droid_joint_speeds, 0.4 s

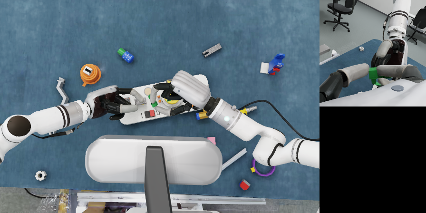R joints 48 -89 16 -88 -99 53 34, 335 57 264, -42 89 -21, 82 46 34, 10, tips 0 98 118, -16 109 148, -14 79 81, -30 80 71, -46 83 61. L joints -26 -69 -45 -93 33 -28 -33, 342 103 239, -1 -96 28, 55 -24 -80, 41, tips 1 86 129, 20 124 149, 18 80 82, 34 81 71, 54 79 71. Camera 199 41 1120, 15 0 -99, 1 -100 0

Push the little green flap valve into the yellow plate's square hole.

[0.00, 0.00, 0.00, 0.00, 0.00, 0.00, 0.00, 1.00, 0.000, 0.000, 0.000, 0.000, 0.000, 0.000, 0.000, 0.000, 0.000, 0.000, 0.000, 0.000, 0.000, 0.000, 0.000, 0.00, -0.01, 0.09, -0.13, -0.09, 0.13, -0.18, 0.58, 0.000, 0.000, 0.000, 0.000, 0.000, 0.000, 0.000, 0.000, 0.000, 0.000, 0.000, 0.000, 0.000, 0.000, 0.000]
